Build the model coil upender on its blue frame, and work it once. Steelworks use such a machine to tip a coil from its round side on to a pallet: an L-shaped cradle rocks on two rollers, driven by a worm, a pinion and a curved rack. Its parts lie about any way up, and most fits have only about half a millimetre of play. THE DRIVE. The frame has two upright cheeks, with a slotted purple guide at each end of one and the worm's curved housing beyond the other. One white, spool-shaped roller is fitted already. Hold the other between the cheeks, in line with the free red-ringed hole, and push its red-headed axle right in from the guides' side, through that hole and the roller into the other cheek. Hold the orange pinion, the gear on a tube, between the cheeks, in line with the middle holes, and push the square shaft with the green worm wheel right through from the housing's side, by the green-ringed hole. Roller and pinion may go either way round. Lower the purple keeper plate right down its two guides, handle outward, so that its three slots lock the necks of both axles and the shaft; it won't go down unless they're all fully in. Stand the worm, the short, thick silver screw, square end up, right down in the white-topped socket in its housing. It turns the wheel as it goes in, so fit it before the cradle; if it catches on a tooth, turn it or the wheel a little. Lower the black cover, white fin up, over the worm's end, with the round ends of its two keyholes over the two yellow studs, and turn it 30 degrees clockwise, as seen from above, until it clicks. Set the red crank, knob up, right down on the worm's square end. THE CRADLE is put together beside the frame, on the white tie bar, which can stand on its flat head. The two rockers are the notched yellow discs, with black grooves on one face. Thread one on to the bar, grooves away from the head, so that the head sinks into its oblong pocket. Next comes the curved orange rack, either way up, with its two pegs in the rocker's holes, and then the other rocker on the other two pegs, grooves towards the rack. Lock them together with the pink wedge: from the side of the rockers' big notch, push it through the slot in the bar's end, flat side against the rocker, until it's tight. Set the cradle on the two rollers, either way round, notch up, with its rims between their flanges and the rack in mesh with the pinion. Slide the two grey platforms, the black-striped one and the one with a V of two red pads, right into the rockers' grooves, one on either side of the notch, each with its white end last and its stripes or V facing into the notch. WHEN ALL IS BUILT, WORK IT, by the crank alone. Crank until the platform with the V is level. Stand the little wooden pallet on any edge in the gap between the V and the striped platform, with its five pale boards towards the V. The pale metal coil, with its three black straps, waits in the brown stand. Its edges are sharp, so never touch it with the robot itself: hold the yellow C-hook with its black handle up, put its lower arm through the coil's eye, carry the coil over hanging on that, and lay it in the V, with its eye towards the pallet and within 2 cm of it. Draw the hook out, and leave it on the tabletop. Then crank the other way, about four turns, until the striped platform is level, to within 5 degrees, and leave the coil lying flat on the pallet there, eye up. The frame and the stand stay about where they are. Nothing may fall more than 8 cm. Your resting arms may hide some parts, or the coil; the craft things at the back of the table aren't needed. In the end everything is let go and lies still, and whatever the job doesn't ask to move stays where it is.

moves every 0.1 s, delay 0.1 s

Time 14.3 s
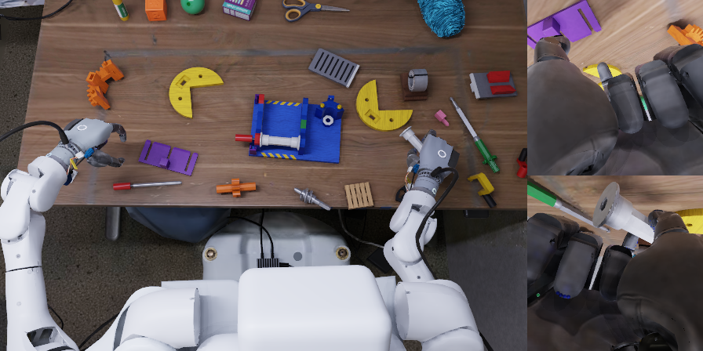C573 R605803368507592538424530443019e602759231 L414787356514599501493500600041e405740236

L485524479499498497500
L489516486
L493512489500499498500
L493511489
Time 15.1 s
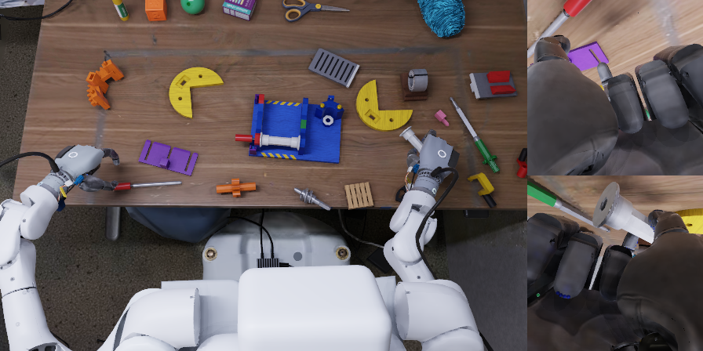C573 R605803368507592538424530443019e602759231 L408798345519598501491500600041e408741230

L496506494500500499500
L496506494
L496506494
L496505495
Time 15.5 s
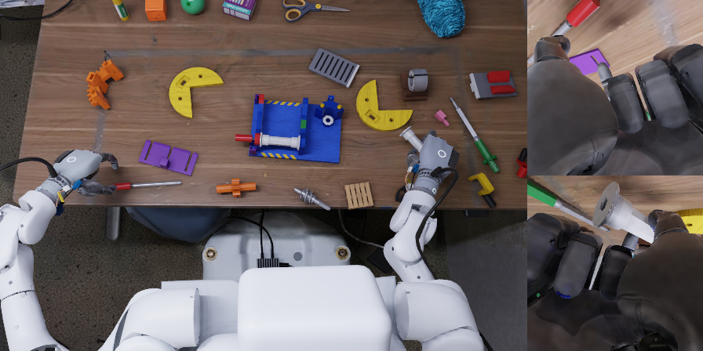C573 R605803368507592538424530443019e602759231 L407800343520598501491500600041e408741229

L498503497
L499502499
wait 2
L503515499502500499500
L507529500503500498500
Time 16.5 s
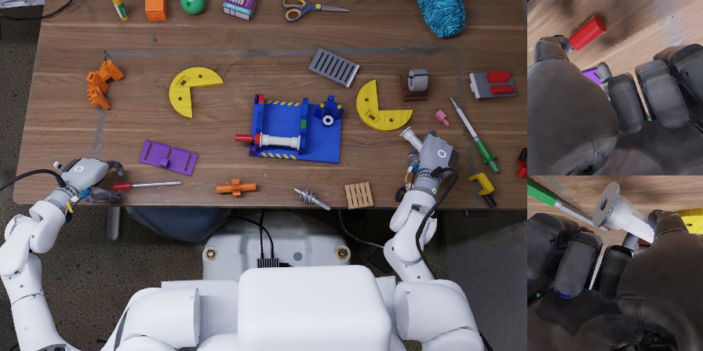C573 R605803368507592538424530443019e602759231 L408812343521598505491497600041e411745230

L505516501
L503508501501500500484
L502504500500500500484
L501502500500500499472
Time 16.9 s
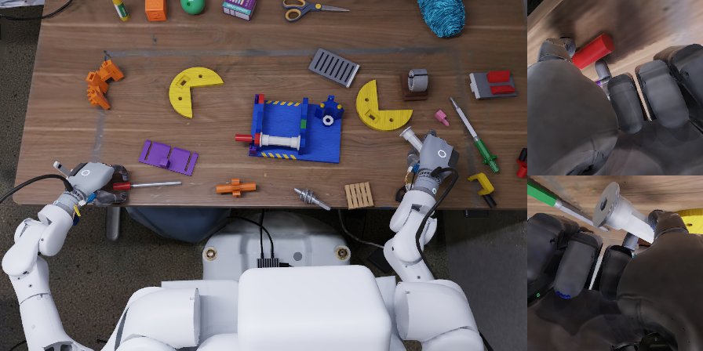C573 R605803368508592538424530443019e602759231 L409818343521598506491496599030e413747231

L501501500500500499477
L501500500500500500488
L501500500500500500488
L501501500500500500488
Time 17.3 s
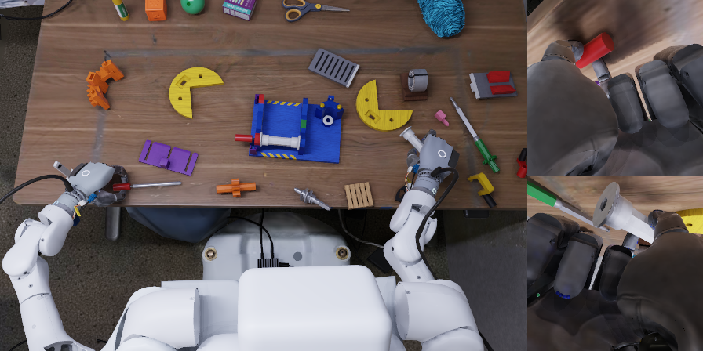C573 R605803368508592538424530443019e602759231 L409818343522597506490496599015e413747231

L500495499
L500489500
L499481500
L499477500
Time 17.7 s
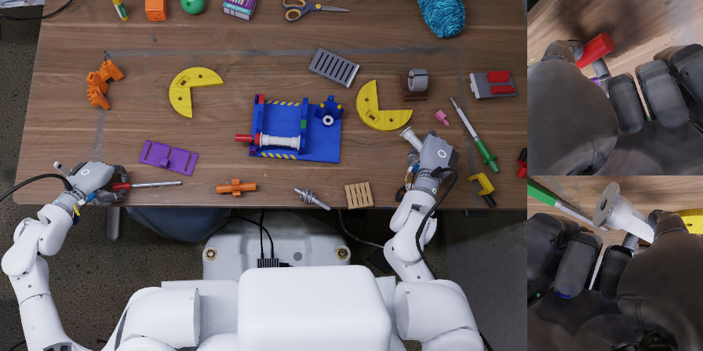C573 R605803368508592538424530443019e602759231 L410815343522597506490496599015e413746230

L499476500
L499476500
L498486500
L498495500
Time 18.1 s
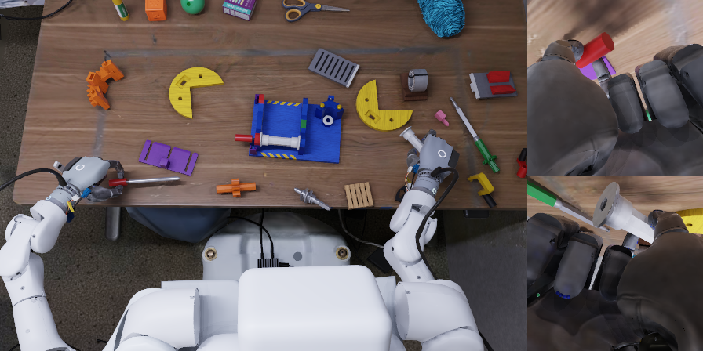C573 R605803368508592538424530443019e602759231 L410807343522597506490496599015e412744228

hold
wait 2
R486499503501497499490
R471497507503494498490
R464498508503493498490
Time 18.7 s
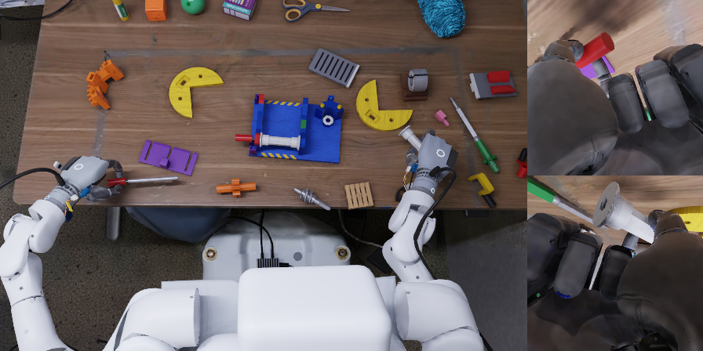C573 R603802369508591540426532442019e602759231 L410806343522597506490496599015e411744228

R463499508502493499490 L510499511501501500490
R463498508502493499490 L520499522503502500490
R463498508503492498490 L527498529504503499490
R476500505502495499490 L518498519502502499490
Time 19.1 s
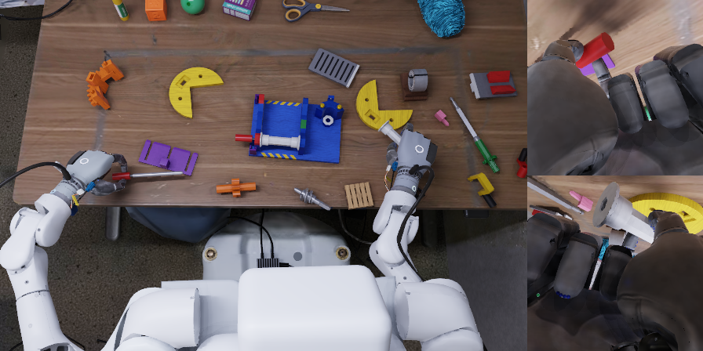C573 R591801371507590544431536437019e601760233 L412806347521597507491495599015e412745230

R476500504501496500490 L518499519502502499490
R470498507502494499490 L522500524503502499490
R463498508502493499490 L527498529504503499490
R476500504501495499490 L518498519503502499490
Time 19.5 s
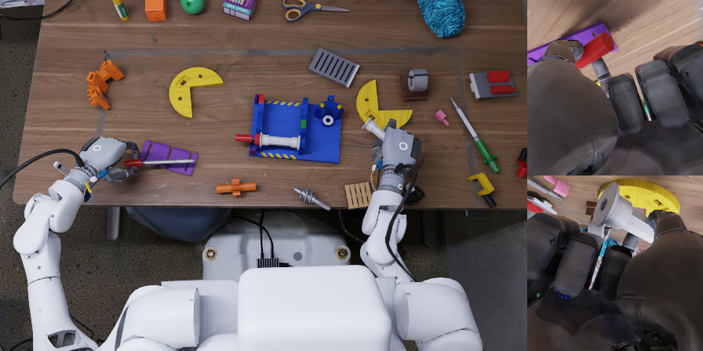C573 R579799374506588548438541433019e599762235 L420806357523597510494491599015e412748236

R475500504502495500490 L518498519503502499490
R470498506502494499490 L522500524503502500490
R463497508502493498490 L527499529503503499490
R475499505502495499490 L519498519502502499490
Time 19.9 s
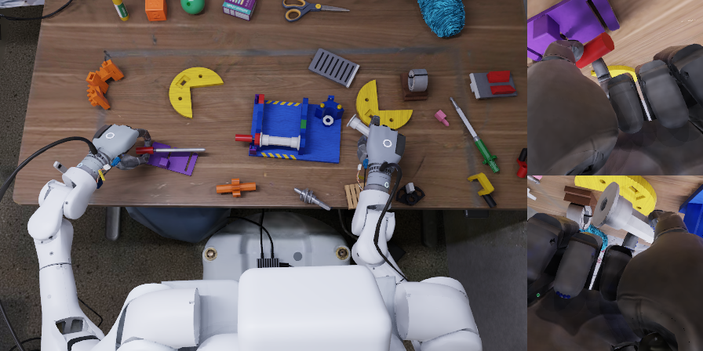C573 R569798376504586551444544430019e598763237 L428805366523596513497487599015e413751242

R475500505502495500490 L517498519503501499490
R470499506502494499490 L521499524503502499490
R462497508502493499490 L528498529504503499490
R475499505501495500490 L518498519503502499490
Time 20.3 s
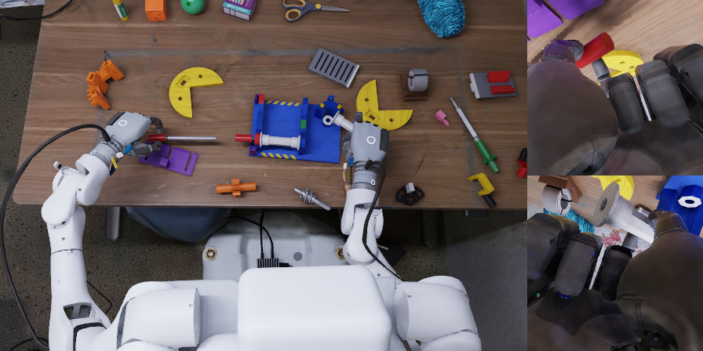C573 R559797378502584554450548428019e596765240 L435805375524596516499483599015e415754249

R476499505502495499490 L518499518502502499490
R471498506503494498490 L521500524503502499490
R462497507503493499490 L528498530504502499490
R475498504501495500490 L518498519
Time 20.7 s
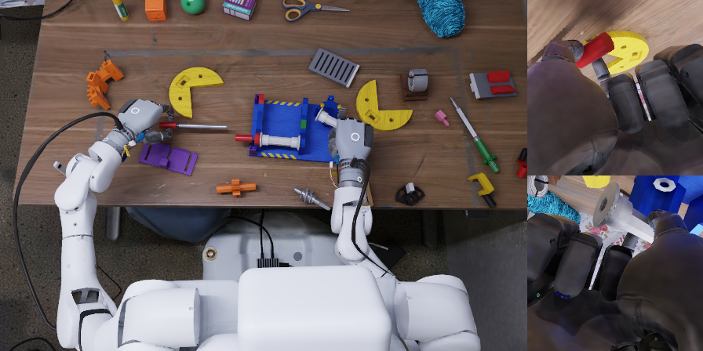C573 R549796380500582557457551426019e594766244 L442805383525595520501480598015e417756256

R475498505501495499490 L518498518502502499490
R470497507502494498490 L521499524503502499490
R462497508503493499490 L527498529504503499490
R476498504502495500490 L518498519502502499490
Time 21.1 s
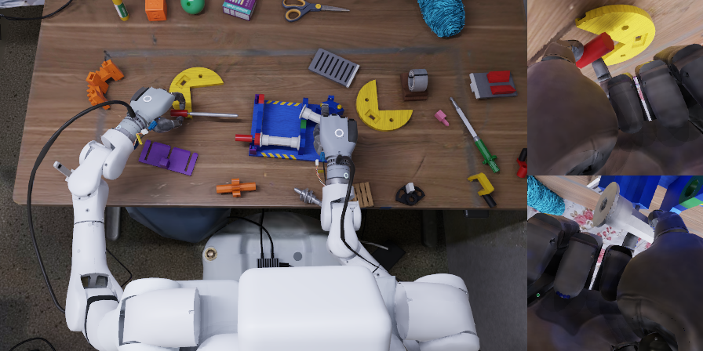C573 R538794382498581559463554424019e591768248 L449805392526594522503476597015e419757264

R476498504502495499490 L518498519502502499490
R470497506502494498490 L522499524503502499490
R462496508502493498490 L528498529504503499490
R475498505501495499490 L518498518
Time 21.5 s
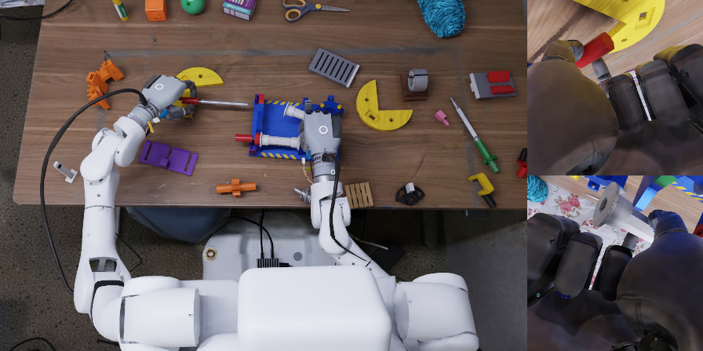C573 R528793384495579561470557424019e589769252 L456804401527593525506472596015e422758272

R475498505502495500490 L509498507
R469497506503494499490 L503499501
R465497506502493499490 L502500500
R476497504501495499490 L502500500
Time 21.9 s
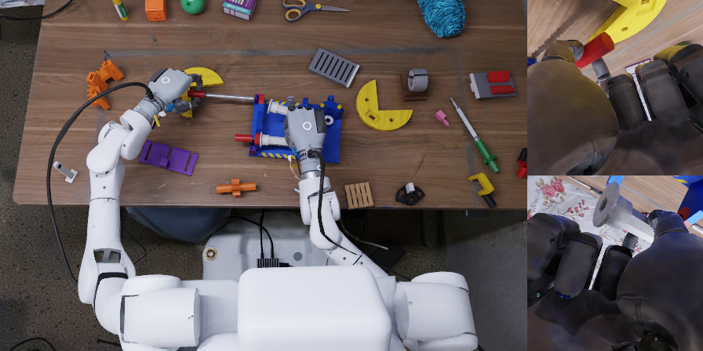C573 R518792387492577563476560424019e586770256 L458804404527593526507471595015e423758276

R481497504502496499490 L502500500
R481498503502496499490 L502500500
R480499502501496499490 L502500500
R483498502501497500490 L502500500
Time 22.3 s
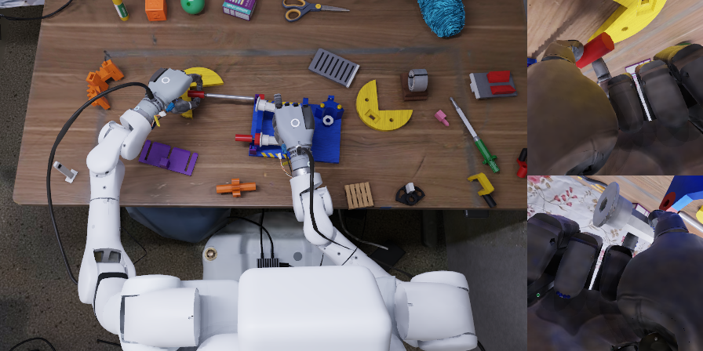C573 R511791388490576565481562424019e584770259 L459804404527593526507471595015e423758276

R486499502501497500490
R488499501
R489499501
R488499500500498500490
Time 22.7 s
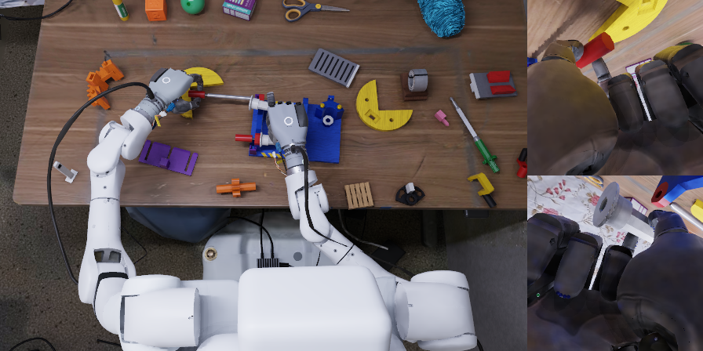C573 R508791389489575565484563424019e582770261 L459804404527593526507471595015e423758276

R489500500501497500490
R491500500
R494501500
R495500499
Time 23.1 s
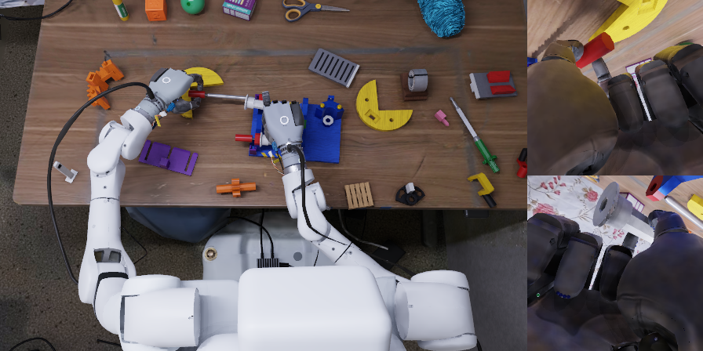C573 R505790390488574566486564425019e581770263 L459804404528592526507471595015e423758276

R495500499
R496500498
R496500498
R496501498
R496501498
R496501498
R496501498
R496501498
R497500499
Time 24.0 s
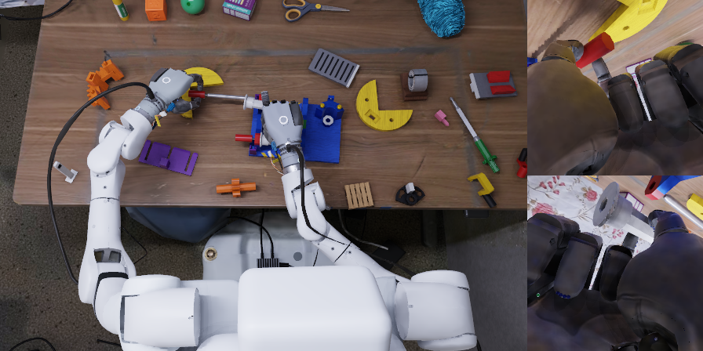C573 R504790390487574566486564425019e581770263 L459804404528593526507471595015e423758276

hold
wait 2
R511495507495498499490 L501500500499499501490
R522491514492496498490 L502500500498499501490
R527484519496497498490 L503500499498499501490
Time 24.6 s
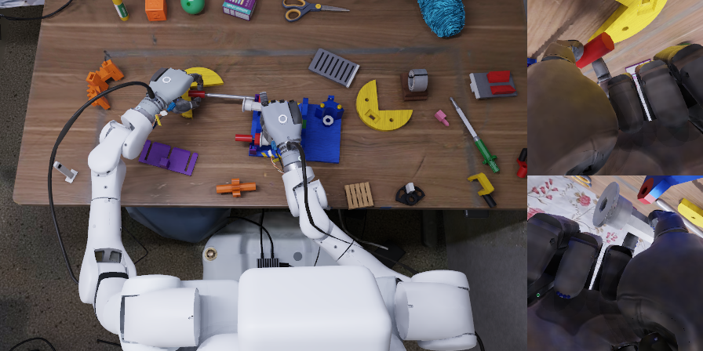C573 R505791390486578560489559420019e584770264 L459804405527593526506472596015e424758276

R523493516497498499490 L503501499
R518504512496498499490 L503500499
R518507511496498498490 L502502498
R515505510497498499490 L502502499
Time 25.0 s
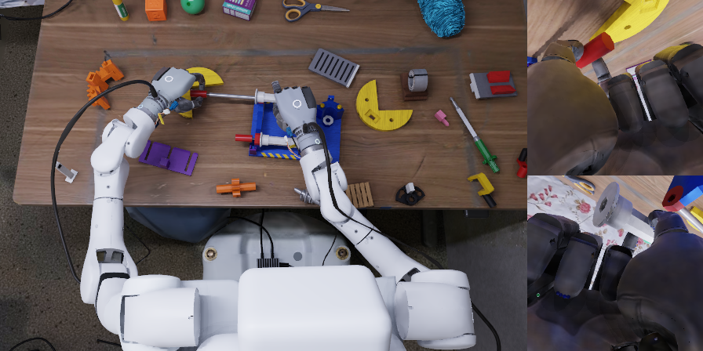C573 R512790395484582555493554416019e591768269 L460804405526593525506473596015e424758275

R513504509 L502501499
R511504507499500499490
R508505505
R507505504499500499490
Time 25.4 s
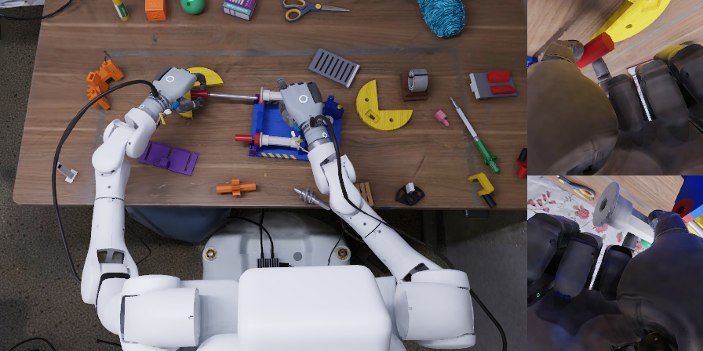C573 R515792397484584552495552415019e594767271 L461804405526593525506473596015e424759275

R507506504
R507506505499500499490
R506504504
R505501503
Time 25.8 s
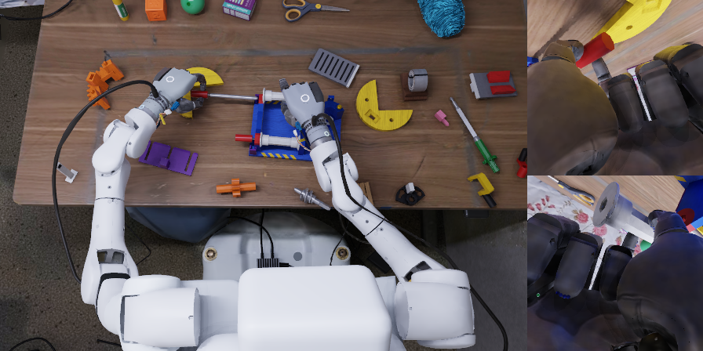C573 R516795399484585551496551414019e594767271 L461804404526593524506473596015e424759275

R504500502
R503500501
R503500501
R503500501
R503500501
R503500501
R502500501
hold
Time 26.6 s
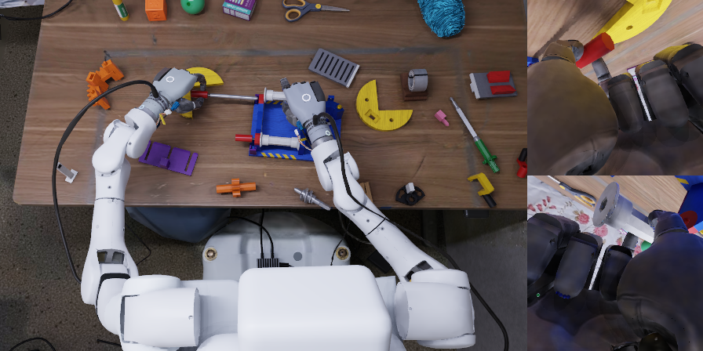C573 R517795399485585551496551414019e595767272 L461804404526593524506473596015e424759275

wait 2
R501499501
R501498501499499501490
R501498501
R501497501
hold
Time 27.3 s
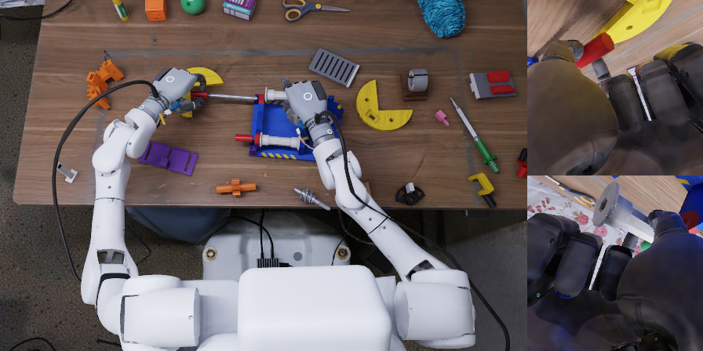C573 R518795399484585550496550413019e596767272 L461804404526593524506473596015e424759275

hold
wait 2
R499500500501500500490
R498500500502501499490
hold
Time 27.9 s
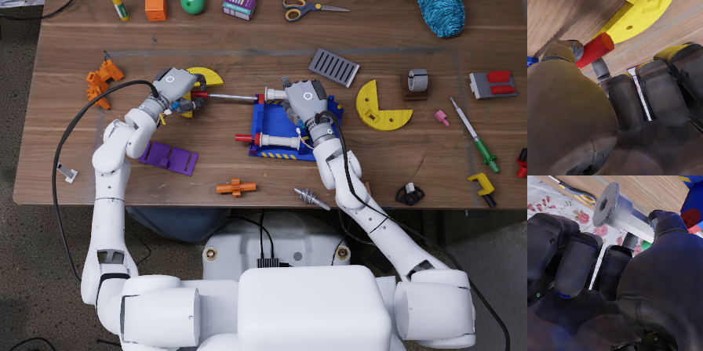C573 R518794400484585551496551414019e596767272 L461804404526593524506473596015e424759275

R497501498
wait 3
R499502499
R499504499
R499505499499500501490
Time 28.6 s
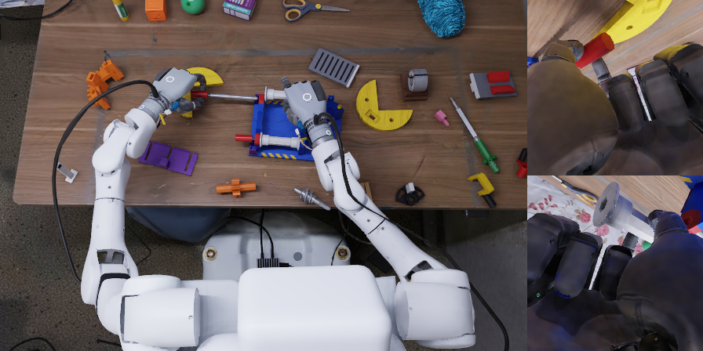C573 R518794399485584551496551414019e595767272 L461804404526593524506473596015e424759275

R499506499
R498503500
R497502500
R495501500
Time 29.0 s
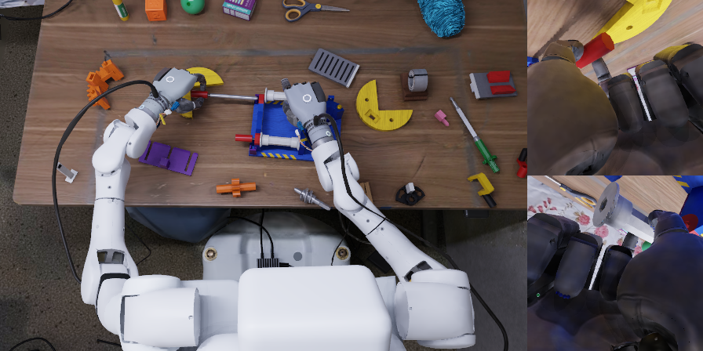C573 R518796399484585551495551414019e595767272 L461804404526593524506473596015e424759275

R495501500
R497502500
R499504500500500501490
R499504500
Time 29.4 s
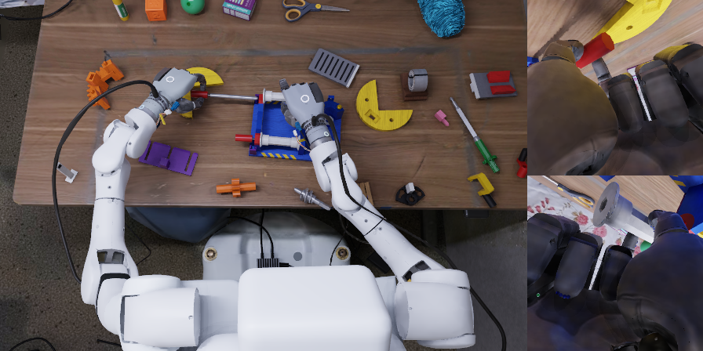C573 R516796399484585551495550414019e594767272 L461804404526593524506473596015e424759275

R499505500500500501490
R499506500500499503490
R500507499500499504490
R500507499500500503490
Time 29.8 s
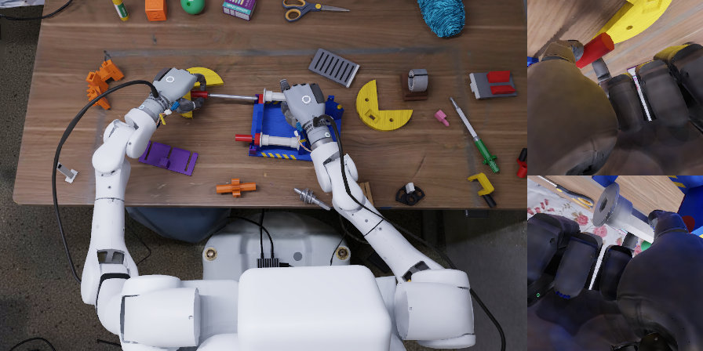C573 R517798400481584551493551414019e594767271 L461804404526593524506473596015e424759275

R500507498500500503490
R500507499
R500509499
R500508500
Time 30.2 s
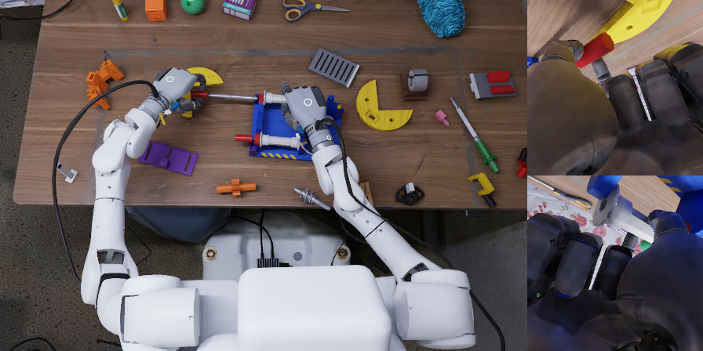C573 R517800399479583552492551414019e593767270 L461804404526593524506473596015e424759275

R499508500
R499508500
R499508500
R499504500
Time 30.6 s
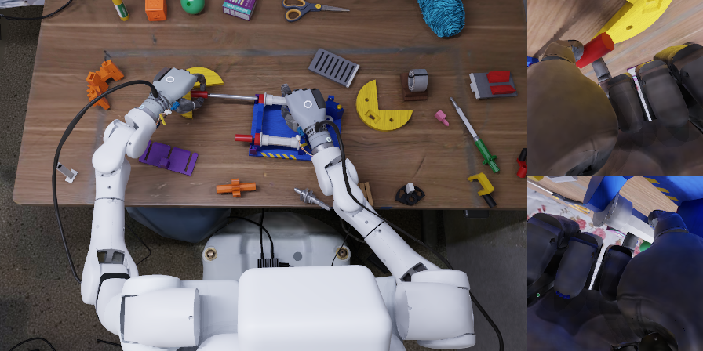C573 R517803399479583551492551414019e593768270 L461804404526593524506473596015e424759275

hold
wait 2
L502501500
R499501500499499501490 L504501499
L506501499
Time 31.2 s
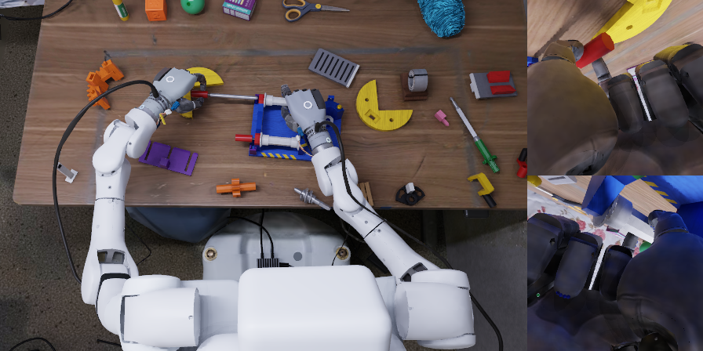C573 R517804399478583551492551414019e593768270 L461804404526593525506473596015e425759275

L507501499
L507501499
L508501498500502499490
L508501497
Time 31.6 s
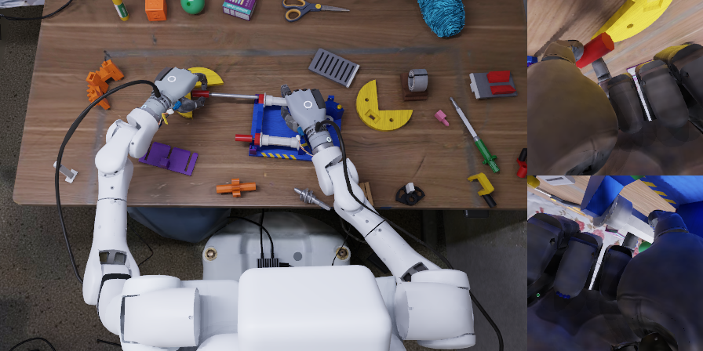C573 R517804399478583551492550414019e593768271 L462804405526593525505473596015e425759275

L508501497
L508500497
L508500497
L508500497
L508500497
L508500497
L507500498
L507500498
L507501497
L507501497
L507500497
L507500497
L504501498
L501501498
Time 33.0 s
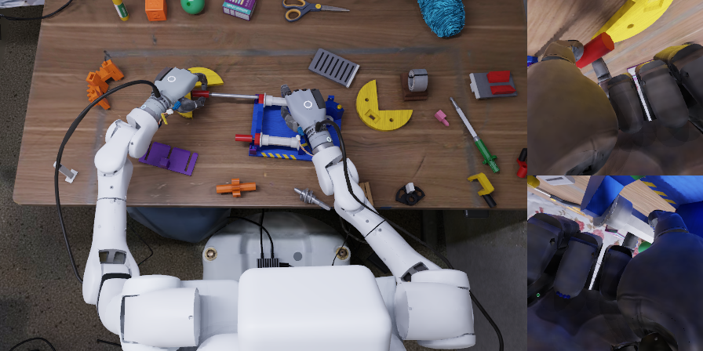C573 R517804399477583550492550414019e593768271 L462804405526593525505473596015e425759275

L500500498
L497500500
L495500501
L492500502
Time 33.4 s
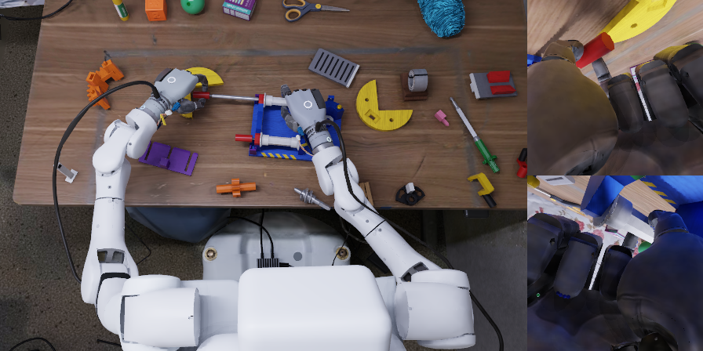C573 R517804399477583550492550414019e593768271 L462804404527593524507473596015e424759276

L494500502
L495499502
L496499502
L496499502
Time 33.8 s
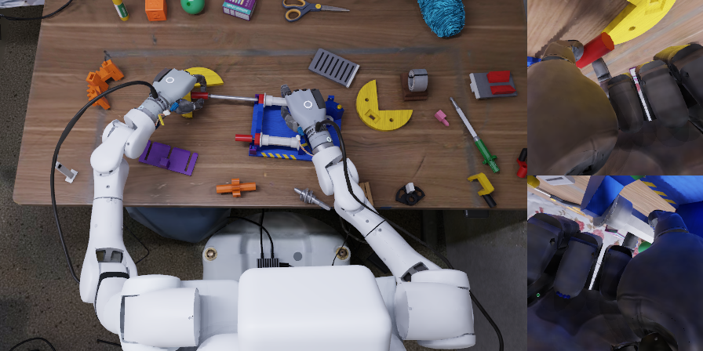C573 R517804399477583550492550414019e593768271 L461804404527593524507473596015e424758276

L496499502
L496499502
L497499502
L498499501
hold
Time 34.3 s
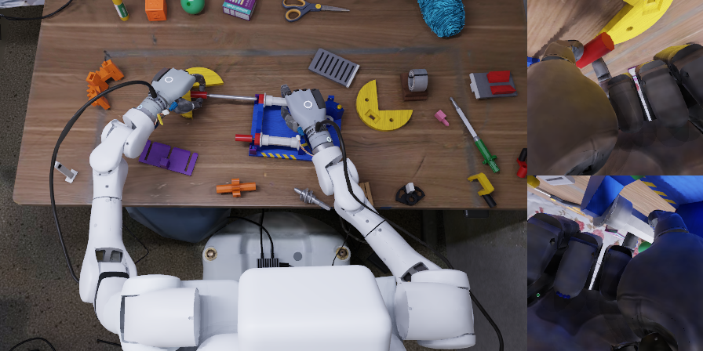C573 R517804399477583550492550414019e593768271 L460804404527593524507473596015e424758276

hold
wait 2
R500500501502497500490
R500500502504493501490
R500500501503495501490
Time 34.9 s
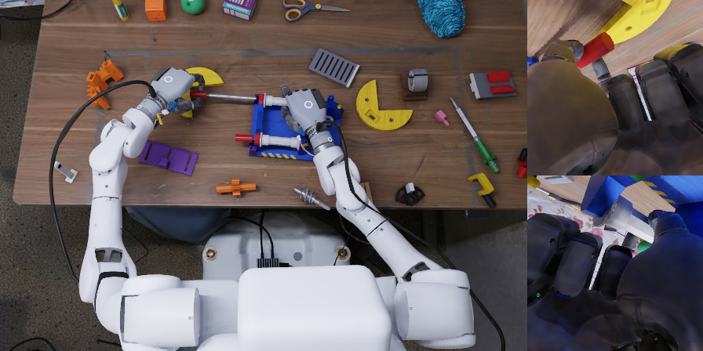C573 R517804399475582551494552414019e594767271 L460804404527593524507473596015e424758276

hold
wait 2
R500499501
R500499502501499500490
R500499502
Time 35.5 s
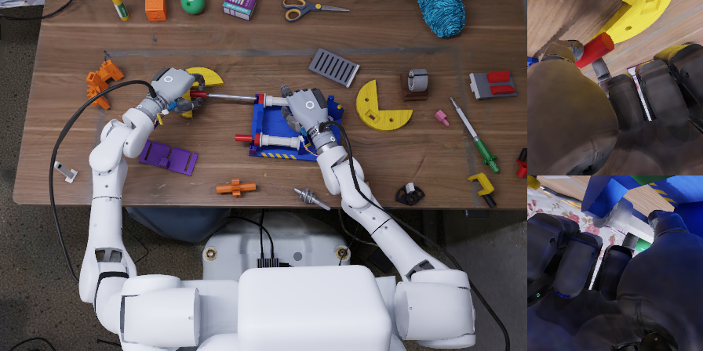C573 R517804399473581552497553415019e596767272 L460804404527593524507473596015e424758276

R500499502
R500499502
R500499502
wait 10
L501500500502500500490
hold
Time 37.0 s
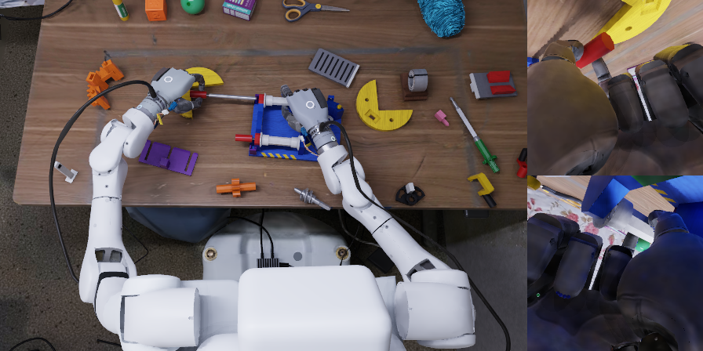C573 R517804400473581552497553415019e596766272 L460804404527593525507473596015e424758276

hold
hold
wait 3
L500500500499500499490
L500499500499501498490
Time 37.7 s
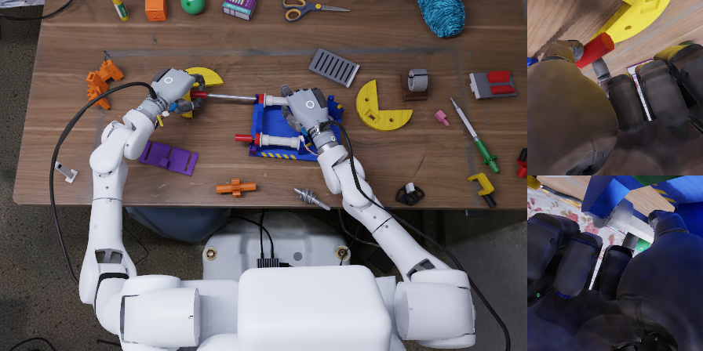C573 R517804400473581552497553415019e596766272 L460804404527593526507472596015e424758275

hold
L499499502
hold
hold
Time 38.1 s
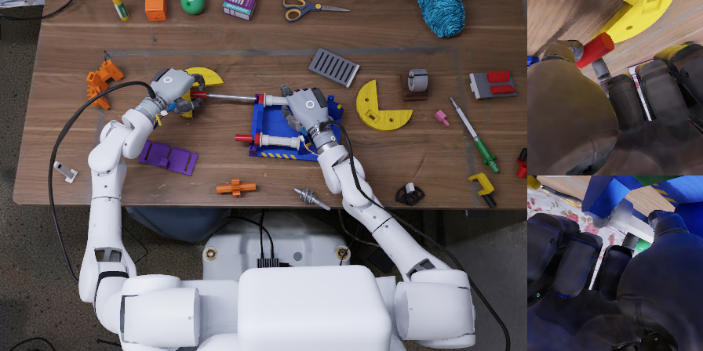C573 R517804400473581552497553415019e596766272 L460804404529593525507472596015e424758276

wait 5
R499500499 L502500499
R499500498500501500490 L504500499
R499500498 L505501499
R499502497 L506502498
R500503497 L506502498
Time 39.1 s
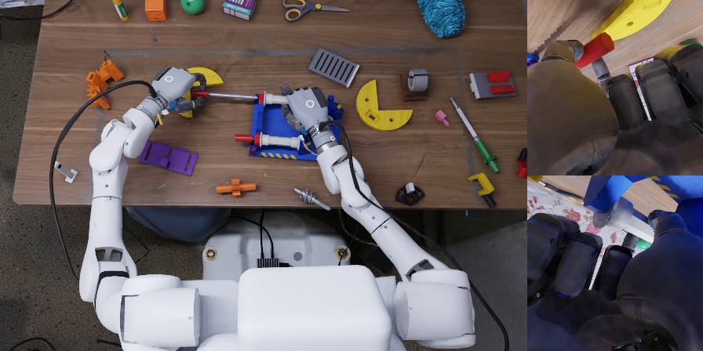C573 R517803400473580553496554416019e595767272 L461803405529592525507472596015e424758276

R500503498 L506502498500500501490
R500504498 L507502497
R500504498 L509502496
R500504498 L509502496
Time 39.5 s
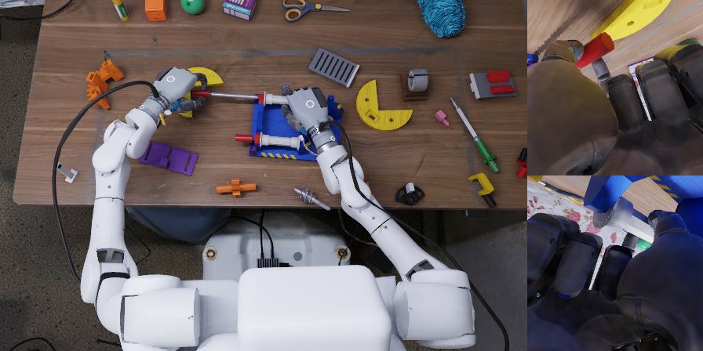C573 R517803400473580553496554416019e595767272 L462803405527593526506472596015e424758276

R500504498 L508501497
R500504498 L508501497
R500503498 L508501496
R500503498 L508501496
R500502498 L508501497
R500502499 L508501497
R500502499 L508501497
R500502499 L508501496
R500502499 L508501497
R500502499 L508501497
L508501497
